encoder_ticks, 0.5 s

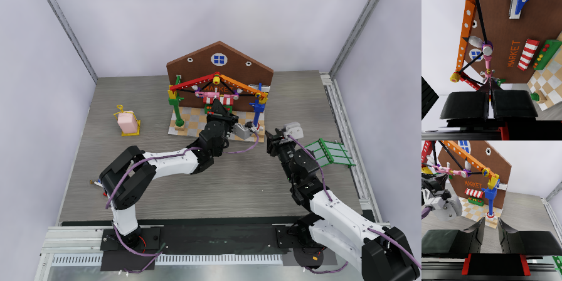R joints 26 50 16 35 11 -1, 312 -193 198, 97 25 0, 25 -97 1, 30. L joints -53 106 61 45 -37 90, 409 -6 242, 96 -26 0, 0 0 -100, 0. Camera -162 7 966, 50 1 -87, -1 -100 -2
2338,2613,2232,2441,2177,2037,30,1447,3248,2742,2557,1630,3077,0

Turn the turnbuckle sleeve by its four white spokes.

2338,2613,2232,2441,2177,2037,30,1430,3226,2699,2578,1610,3083,0
